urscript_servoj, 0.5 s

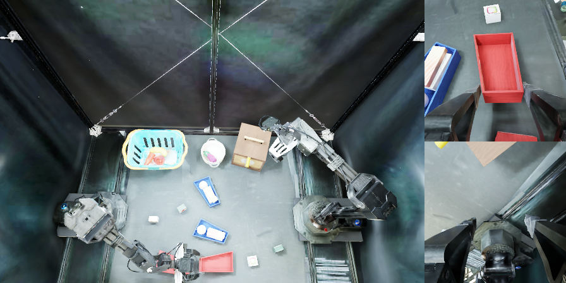R joints -49 -13 10 0 94 0, 208 -282 253, -2 -3 -100, 67 -75 1, 61. L joints -37 19 36 -67 -36 40, -191 30 55, 1 -85 -53, -100 -1 0, 54. Camera -222 7 1252, 43 -1 -90, 1 -100 2
servoj([-0.8637, -0.2201, 0.1806, 0.0086, 1.6376, -0.0001]) # right
rq_move(2) # right
servoj([-0.6529, 0.3300, 0.6317, -1.1703, -0.6281, 0.6931]) # left
rq_move(34) # left

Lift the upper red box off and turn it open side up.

rq_move(0) # right
servoj([-0.6311, 0.3366, 0.6138, -1.3223, -0.5111, 0.8287]) # left
rq_move(45) # left
